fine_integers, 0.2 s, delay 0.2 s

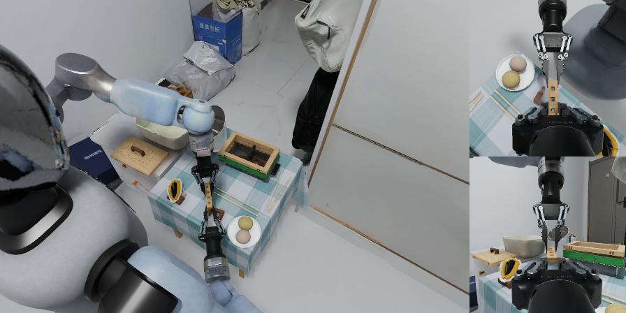R 342 -58 115, 77 64 0, 64 -77 0, 20. L 378 -28 125, -27 -21 -94, -64 77 1, 19. Camera -26 -387 1001, 53 33 -78, 52 -86 0
34232,-5819,11536,-18261,-6550,-18153,1952,37839,-2846,12469,9559,-26374,1571,1907

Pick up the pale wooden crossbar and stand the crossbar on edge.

34131,-5670,11676,-18243,-6540,-18165,0,37847,-2870,12485,9554,-26376,1589,3560
